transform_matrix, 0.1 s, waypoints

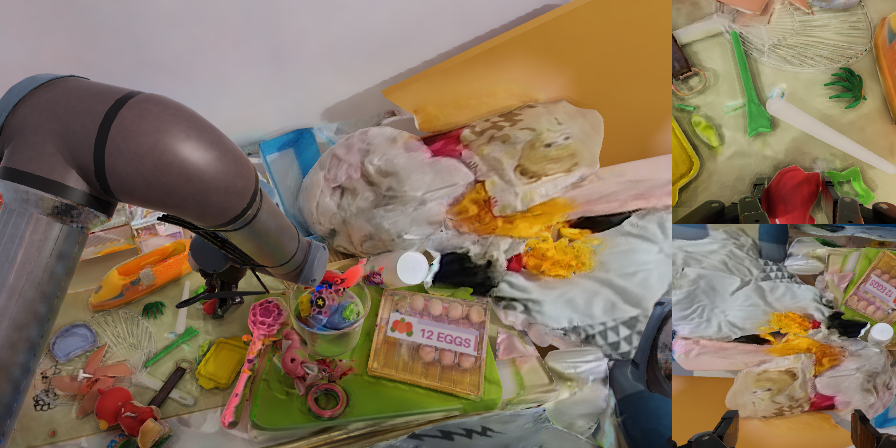R 374 -477 636, 50 -1 -87, -2 100 -2, 88. L 621 270 21, 3 38 -93, 94 29 15, 48. Camera -198 194 964, 72 -16 -67, -22 -97 0
right matrix: -0.869 -0.015 0.495 0.374 -0.025 1.000 -0.012 -0.477 -0.495 -0.023 -0.869 0.636; gripper: 0.088
left matrix: -0.330 0.944 0.034 0.621 0.879 0.294 0.376 0.270 0.344 0.154 -0.926 0.021; gripper: 0.048

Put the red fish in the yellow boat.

left matrix: -0.332 0.943 0.034 0.621 0.879 0.295 0.375 0.270 0.343 0.155 -0.926 0.044; gripper: 0.007
